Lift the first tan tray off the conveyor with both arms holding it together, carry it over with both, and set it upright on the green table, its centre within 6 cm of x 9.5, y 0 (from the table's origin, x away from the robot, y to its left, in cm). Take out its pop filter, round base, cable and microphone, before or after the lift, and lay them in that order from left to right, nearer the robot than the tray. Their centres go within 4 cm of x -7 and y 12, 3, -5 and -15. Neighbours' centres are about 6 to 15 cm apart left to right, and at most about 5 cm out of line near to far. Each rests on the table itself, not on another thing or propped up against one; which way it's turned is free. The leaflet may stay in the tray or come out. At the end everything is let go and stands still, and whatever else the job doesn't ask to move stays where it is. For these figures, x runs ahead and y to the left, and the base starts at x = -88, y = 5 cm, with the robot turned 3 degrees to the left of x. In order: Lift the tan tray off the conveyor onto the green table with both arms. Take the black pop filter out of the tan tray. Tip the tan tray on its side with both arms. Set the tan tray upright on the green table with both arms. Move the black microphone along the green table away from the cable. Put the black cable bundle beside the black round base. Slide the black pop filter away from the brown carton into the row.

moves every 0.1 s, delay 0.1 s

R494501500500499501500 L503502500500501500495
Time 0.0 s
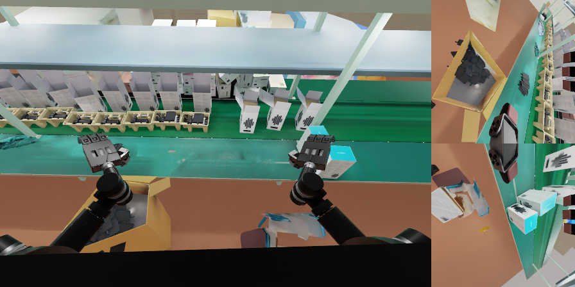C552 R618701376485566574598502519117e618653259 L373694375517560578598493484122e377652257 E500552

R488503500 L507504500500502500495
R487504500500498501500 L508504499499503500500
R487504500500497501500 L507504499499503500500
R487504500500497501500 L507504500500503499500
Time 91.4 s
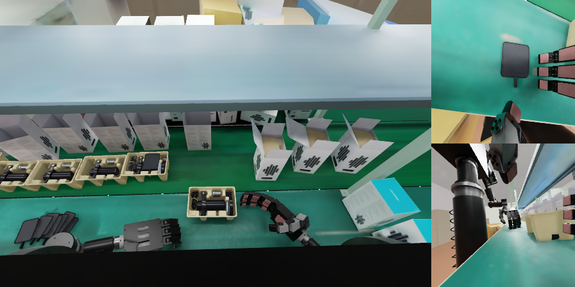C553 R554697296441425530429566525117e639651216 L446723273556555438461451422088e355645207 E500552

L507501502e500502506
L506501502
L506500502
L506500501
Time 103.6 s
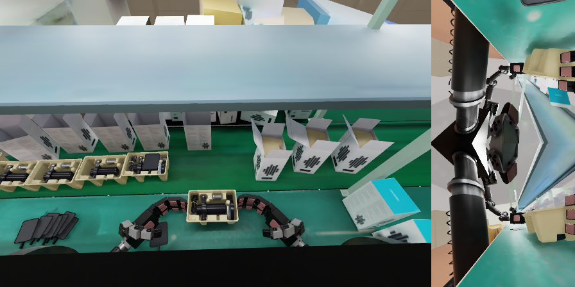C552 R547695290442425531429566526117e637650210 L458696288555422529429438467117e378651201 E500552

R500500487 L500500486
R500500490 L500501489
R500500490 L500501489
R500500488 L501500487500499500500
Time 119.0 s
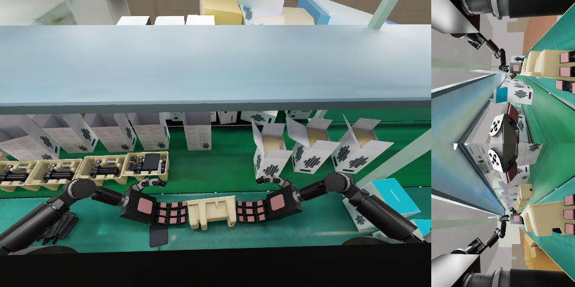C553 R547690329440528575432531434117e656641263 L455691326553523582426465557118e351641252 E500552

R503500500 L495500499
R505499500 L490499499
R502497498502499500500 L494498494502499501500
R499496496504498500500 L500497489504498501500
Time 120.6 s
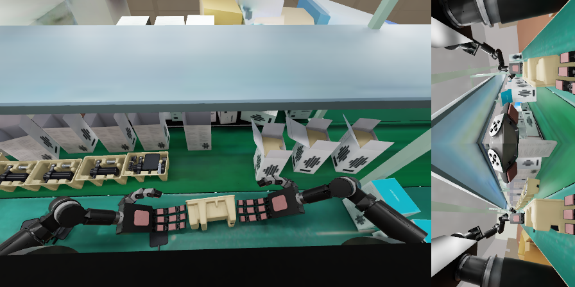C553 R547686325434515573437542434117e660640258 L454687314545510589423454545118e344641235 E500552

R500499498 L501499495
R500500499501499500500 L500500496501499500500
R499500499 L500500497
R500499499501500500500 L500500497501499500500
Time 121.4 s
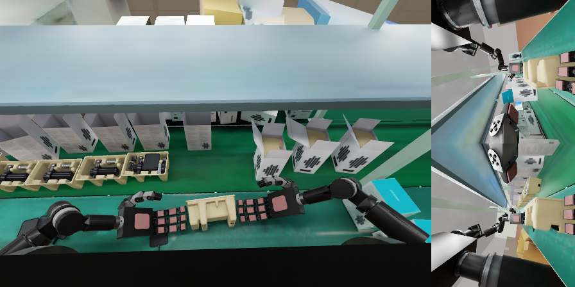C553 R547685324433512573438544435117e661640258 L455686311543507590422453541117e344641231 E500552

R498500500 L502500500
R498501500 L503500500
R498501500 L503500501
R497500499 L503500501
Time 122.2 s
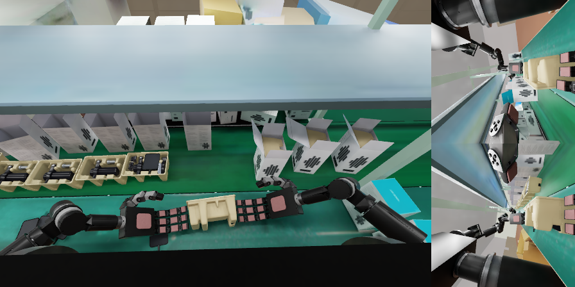C553 R545685324433513573438544435117e660641258 L457687311543507590422453541117e345642232 E500552

R497500499 L503500500
R498500499 L502500500
hold
hold
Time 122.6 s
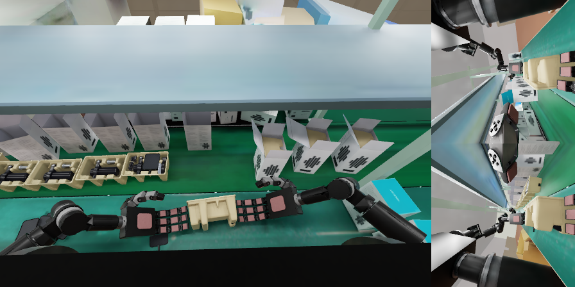C553 R545685324433513573438544435117e660641258 L458687311543507590422453541117e346642232 E500552

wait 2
R499500499500501500500 L501500499500498500500
L502500498500496500500
R499498499 L501497499
R499496500499501500500 L501495500
R499495500 L500495500499500500500
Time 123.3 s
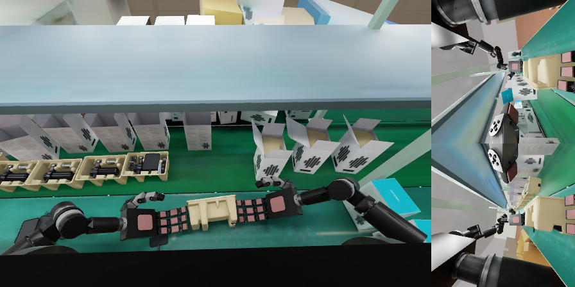C553 R545685323434513574437544436117e660641258 L458686311540507591421453539118e346643230 E500552

R499495500499500500500 L500495500498500500500
R499495500498500500500 L500494501498501500500
R499494500 L500494501
R499496500 L500497501
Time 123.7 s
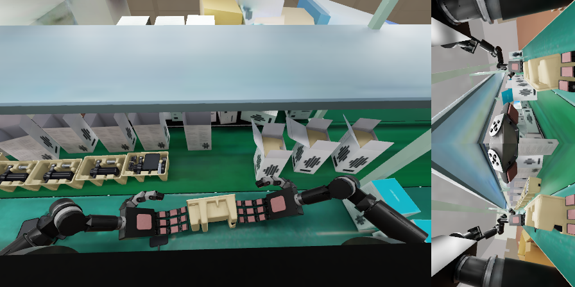C553 R544683323434515574437542435117e660640258 L458684311541510591421454541118e346642232 E500552

hold
hold
hold
hold
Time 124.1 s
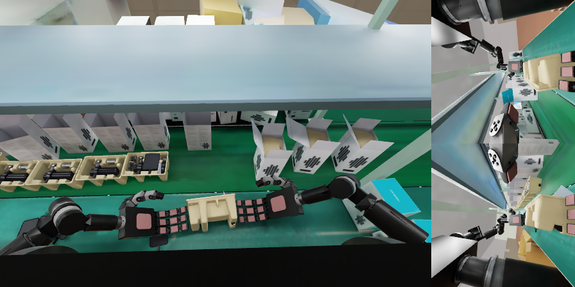C553 R544683323434515574437542435117e660640259 L458683311541510591421454541118e346642232 E500552

hold
hold
hold
hold
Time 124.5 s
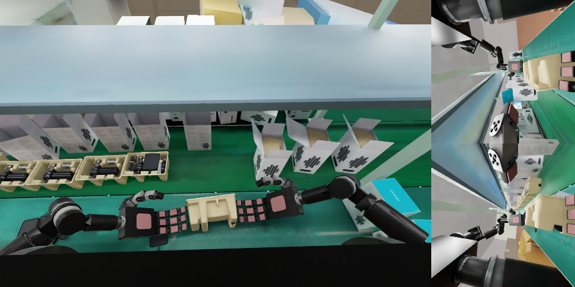C553 R544682323434515574437542435117e660640259 L458683311541510591421454541118e346642232 E500552

hold
R499499499 L501498499
R498497498 L502497498
R498497494499500500500 L502497496499500499500
R499498490 L501498493
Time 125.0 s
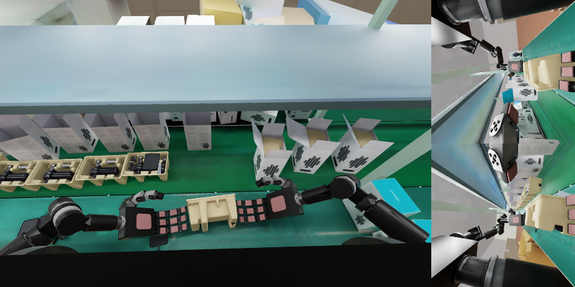C553 R544682322434515574437542435117e660640258 L458683310541510591421454541118e345642232 E500552

R499499487499501500500 L500499491499501500500
R499500486 L500500489
R500500486499500500500 L500500489499501500500
R500500488498501500500 L500500490
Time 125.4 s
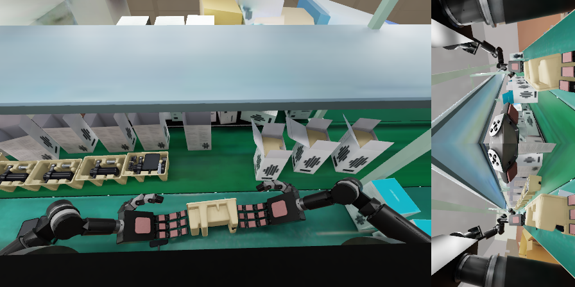C553 R544682317435517574436542435117e662640255 L458682306542511590422455542118e344642230 E500552

R499500488 L500500490499501499500
R499500486 L500500489
R500500486499501500500 L500500489498500500500
R500500487 L500500490
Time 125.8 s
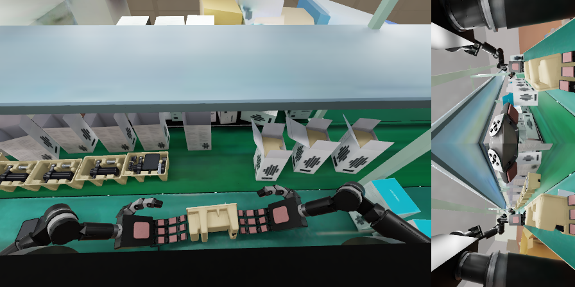C553 R544682312436518575436541435117e664640251 L458682301543513589422456544118e343641227 E500552

R499500487499500500500 L500500490499501500500
R499500487498501500500 L500501490
R500500486 L500500490499501500500
R500500487 L501500490
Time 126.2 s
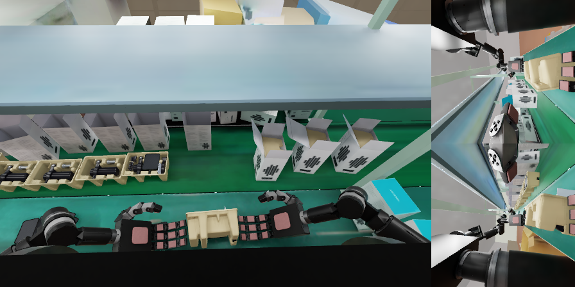C553 R544682306437520575435539435117e665640248 L458682297544514589422457546118e342641225 E500552

R500500488499501500500 L501500490499501500500
R499500487 L500500489
R499500486499500501500 L500500489499501500500
R500500487e500502487 L500501490
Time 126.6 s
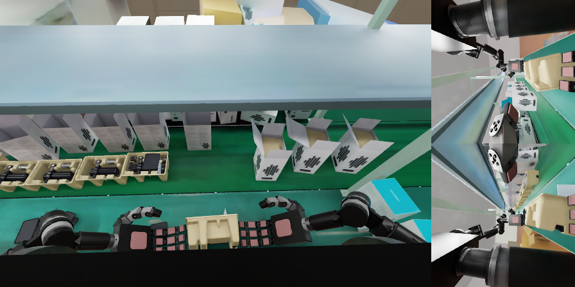C553 R545682301438521576434539435117e667640244 L459682293545516588423457547118e341640223 E500552

R500500487499501500500e500502487 L500500490499501499500
R499500486 L500500489
R499500486499501500500 L500501489499501500500
R499500488 L500500490
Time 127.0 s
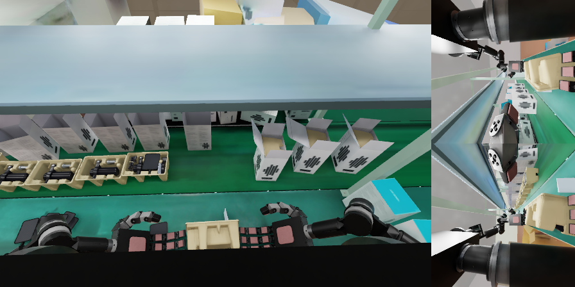C553 R545682295439522576433538436117e668640239 L459683288546517587423458549118e340639221 E500552

R499500488499500500500 L500500490499500500500
R500500488 L500500490
R500500489499501500500 L500500492499501500500
R500500491 L500500493
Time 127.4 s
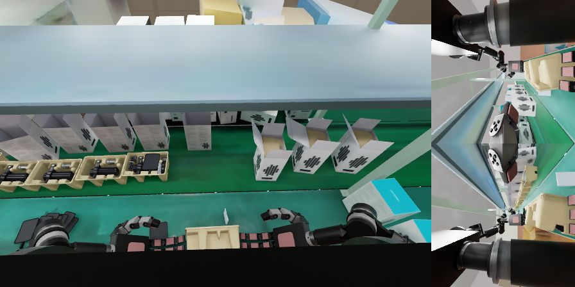C553 R545682289440523576433537436117e669639235 L459683283547518586424459550118e339639218 E500552

R499500491 L501500493e501501493
R499500494 L501500495499501500500
R500500495499500501500 L500500496
R500500494 L500500496
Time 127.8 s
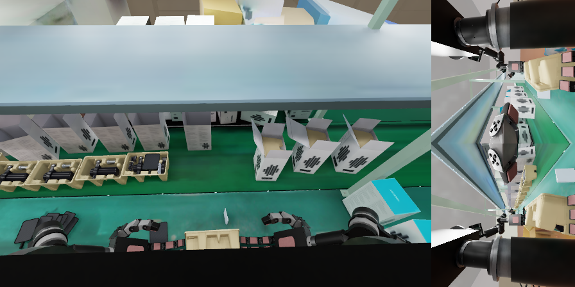C553 R545682286440524576432536436117e670639233 L459683281548519586424460551118e339638217 E500552

R500500494499501500500 L500500495
R499500494 L500500495
R499500494 L501500496
R500500495 L501500497499500500500
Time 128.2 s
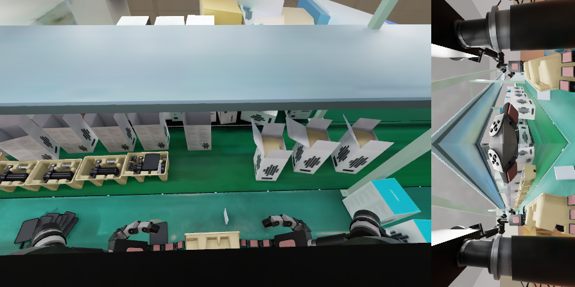C553 R545682284441525577432535436117e670639231 L459683279548519586425459552118e339638216 E500552

R500500496 L500500497
R499500496 L500500497
R499500496 L500500497
R500500497499500500500 L500500498500501499500
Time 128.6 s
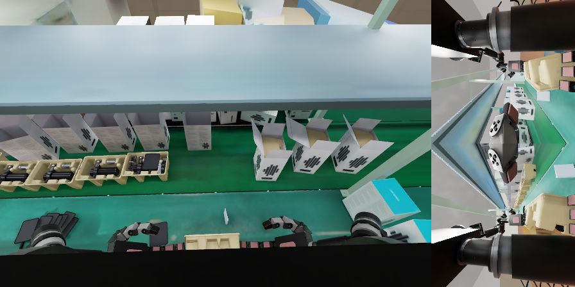C553 R545682282441525577432536436117e670638230 L459683278548520585425460552118e339638215 E500552

R500500497 L501500498
R499499497 L500500498
R499499498 L500500498
R499500498
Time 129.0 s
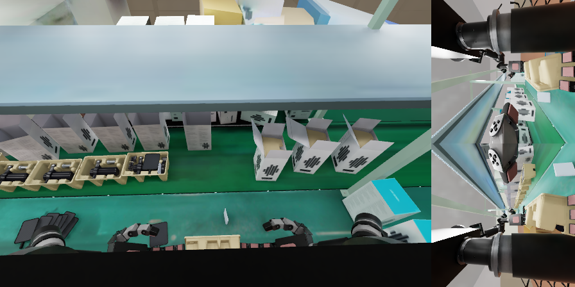C553 R545682281441525577432535436117e671638229 L459683277549520585425460553118e338637215 E500552

R500500497499501500500 L501500498499500500500
R500500497 L501500498
R499500498 L500500498
R499500498 L500500498499500500500
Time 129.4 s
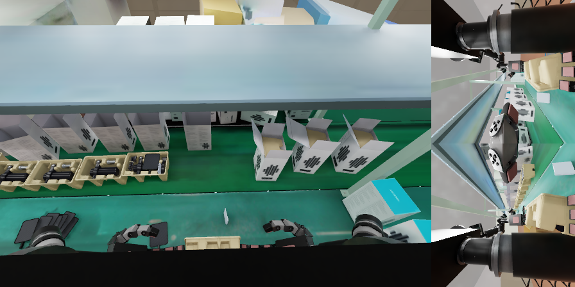C553 R545682280442526577431535436117e671638229 L459683276549521585425461553118e338637215 E500552

R499500497
R500500497 L501500499
R500500498499500500500 L501500498
hold
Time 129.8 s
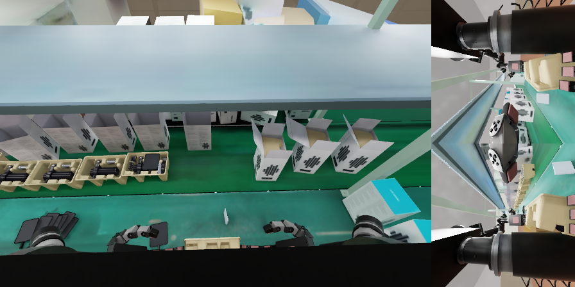C553 R546683279442526577431534436117e671638228 L459683275549521585425461553118e338637214 E500552

hold
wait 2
R498500501 L501500502499501500500
R498500502498500501500 L502500503498501500500
R499500504497500501500 L501500505497500500500
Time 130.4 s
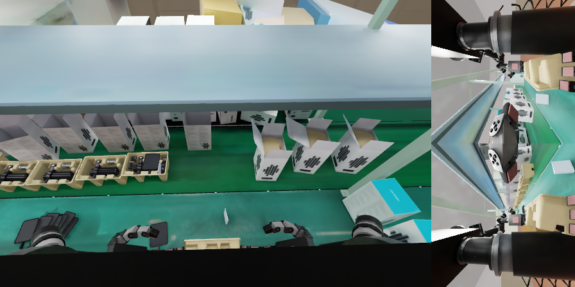C553 R545683279442527576431534436117e671638229 L459683275549523584425462554118e338638215 E500552

R499500505496500500500 L501500505496500500500
R499501507494500500500 L501501508495500499500
R499501510493500500500 L501501510493500499500
R499502511493500500500 L501502511492500500500
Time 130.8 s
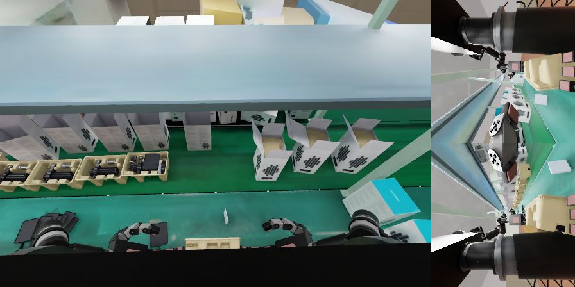C553 R545683282442534574432529433117e669639232 L459684278550529582425467557118e340639219 E500552

R499503511493500501500 L501503512493500500500
R499503511493500501500 L501503512493500500500
R499503511492500500500 L501503511493500500500
R499504512492500500500 L501503512493500500500
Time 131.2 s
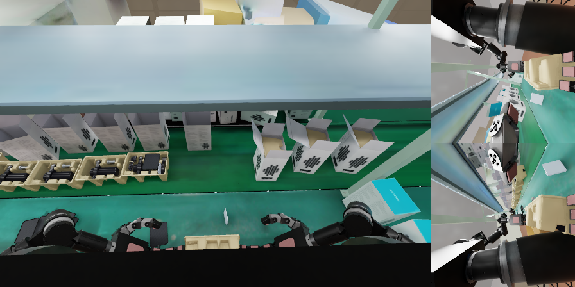C553 R545685286442541570431522431117e667641237 L459685282550537578425473560118e342640225 E500552

R498504513493500500500 L500504513492499500500
R499504511494500500500 L501504511493499499500
R499504511494500500500 L501504511494500499500
R499505512492501500500 L501504513493500500500
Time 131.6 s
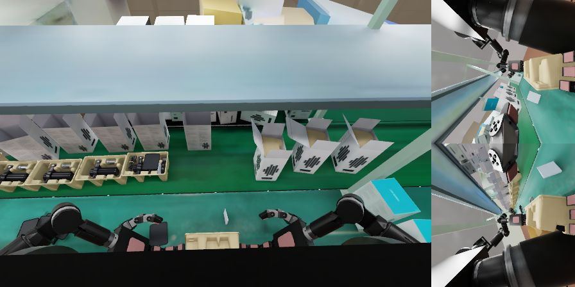C553 R545687291442549565432514428117e663642244 L459687287549546574424480563118e345642231 E500552

R499504510493500500500 L501503511494500500500
R499504511494500500500 L501503511494500500500
R499504513493500501500 L501504513492500500500
R499503510494500501500 L501504512494500499500
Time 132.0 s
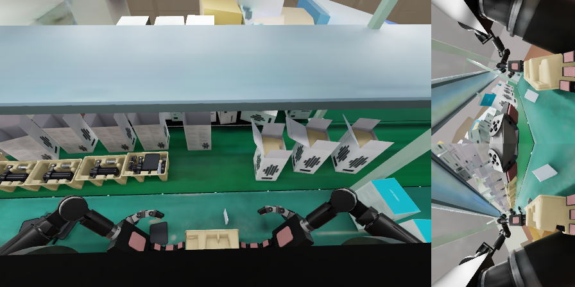C553 R545689296443557558431505427117e659643251 L458690292550555568425488565118e348643238 E500552

R499505510494500500500 L501505511494500499500
R499507511492500500500 L501506511492500500500
R499506509494500500500 L501505509494500500500
R499506509494500500500 L501506510495500500500
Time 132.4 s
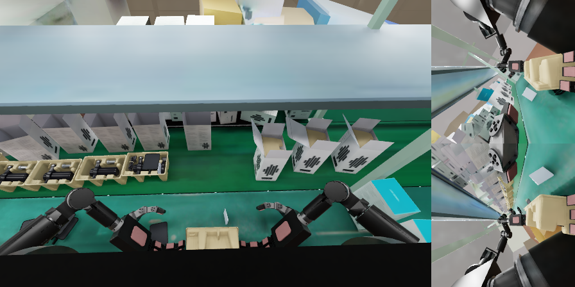C553 R545692301443563552431498427117e655644256 L458692297550561561424496565118e352643244 E500552

R499506511493500500500 L501507511493500500500
R499505509495500500500 L501505509494500500500
R499506509494501500500e487503509 L501506510494500500500
R499507510493500500500 L501507511493500500500
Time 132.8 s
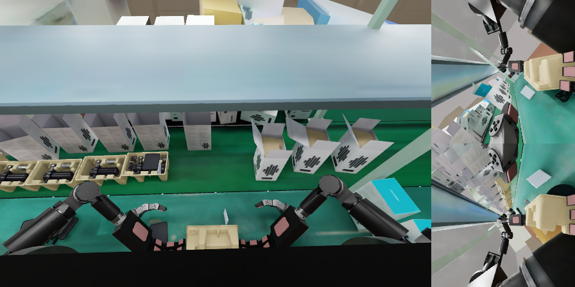C553 R544695305443568546431491428117e651644262 L458695301550567555425503566118e356644250 E500552

R498505510494500501500 L501505510495500500500
R499505509495500501500 L501506508495500500500
R499506507495500500500 L501506508494500500500
R499505506495500500500 L501505507496500500500
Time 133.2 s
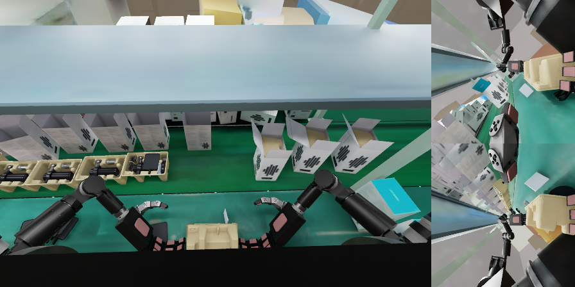C553 R544698309443572539431484429117e645644266 L458698304550571549425509565118e360644255 E500552

R499505505496500500500 L500505506496500500500e511502505
R498505505496500500500 L501505506496500500500
R499505505496500500500 L501505505496499500500
R499504505 L501504504497500500500
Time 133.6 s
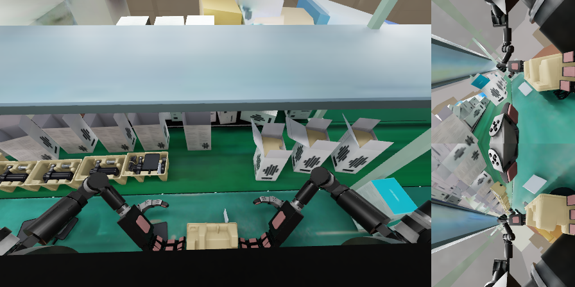C553 R544700311443575534431480430117e642644270 L458700307550574544425513564118e364644259 E500552

R499503504498500500500 L501503504498500499500
R499503504497500500500 L501503504497500499500
R499503504497500500500 L501503504
R499503503497500500500 L501502504498500500500
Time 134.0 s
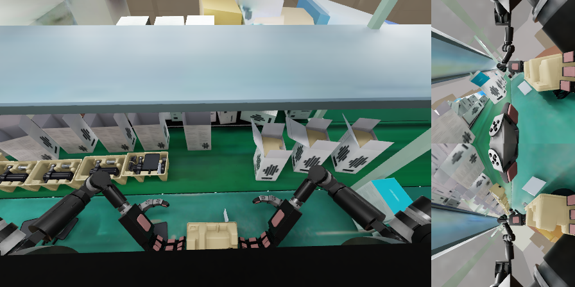C553 R544702312444577531431477431117e639643273 L458702308551576541425516564118e367644262 E500552

R499502503 L500502503
R499502502499500501500 L501502503498500500500
R499501501498500501500 L501502502
R499501502 L501502502
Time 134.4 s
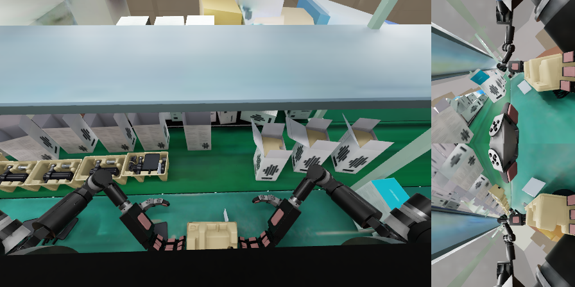C553 R544703313443577529431475431117e637643274 L458703309551577539425518563118e369643264 E500552

R499501502499500500500 L501502502499500500500
R499501502 L501501502498500500500
R499502502499500500500 L500501503
R499502502 L500501503499500500500
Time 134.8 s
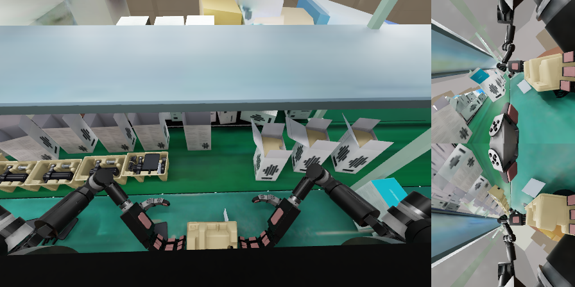C553 R544703314444578527431474432117e635642276 L458704310551578537425519563118e370643265 E500552

R499501502498500500500 L501501502
R499501502 L501501502499500500500
R499501502 L501502502
R500501501499500500500 L501502502498500500500
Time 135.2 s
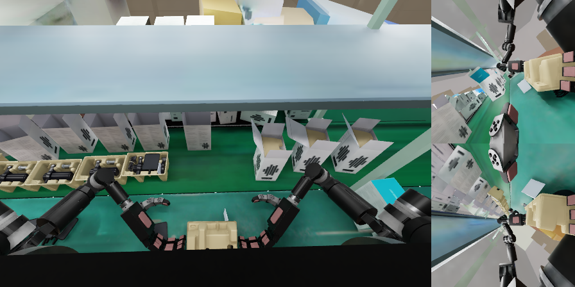C553 R544704315444579526431473433117e633642277 L458704311551578536425520563118e372642267 E500552

R499501501 L500501502
R499502502499500500500 L501501502
R499501502 L501501501
R499500501
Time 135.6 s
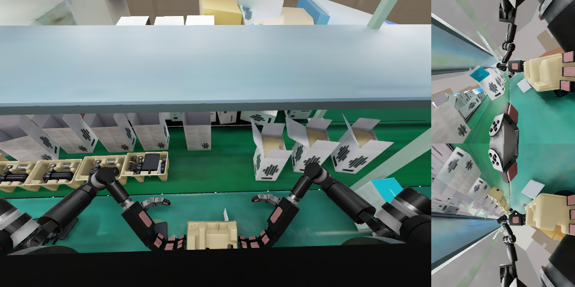C553 R544705316444579524431472433117e632642278 L458705311551579534425522562118e373642268 E500552

hold
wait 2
R500498500 L500498501
R500495500 L500495501
R500491500 L500491500
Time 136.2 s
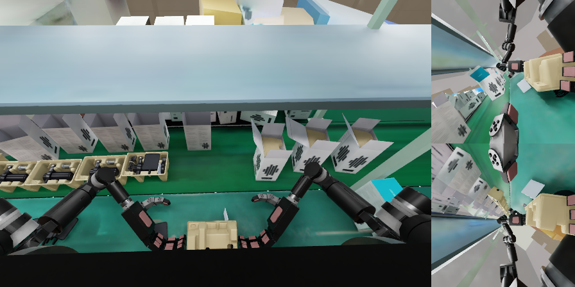C553 R544704316444579524431472433117e632642278 L458704311551579534425521562118e373642268 E500552

R500488500 L500489500
R500488500 L500488500
R500488500 L500488500
R499487500 L500488500
